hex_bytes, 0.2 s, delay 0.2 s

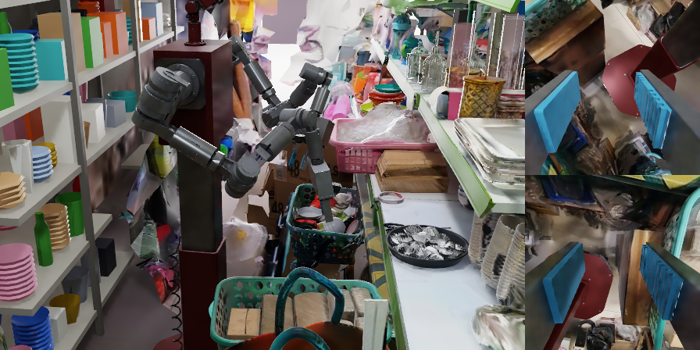R 191 727 1656, 20 98 2, 9 0 -100, 41. L 113 648 1876, -34 85 -40, -78 -1 63, 41. Base. Camera 792, 0 34 94, 100 0 0

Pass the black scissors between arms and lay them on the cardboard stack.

80080080080080080074D80080080080080080075787581E807
